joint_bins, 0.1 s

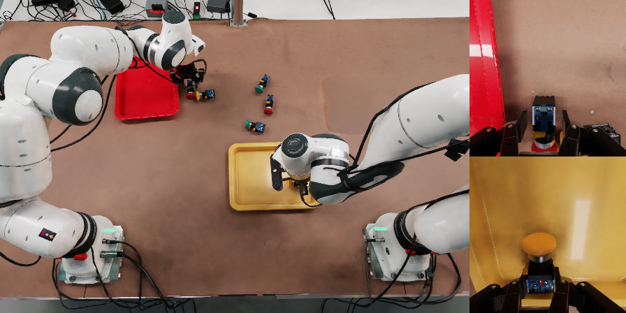R joints 20 11 39 -151 -24 143 -10, 178 -222 32, -1 -26 -96, 100 4 -2, 38. L joints -23 42 -5 -93 6 135 -34, 607 216 29, -1 -1 -100, 5 -100 0, 50. Camera -93 27 1032, 35 0 -94, -1 -100 -1

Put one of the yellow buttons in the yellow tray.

128 128 128 128 128 128 128 1 128 128 128 128 128 128 128 134
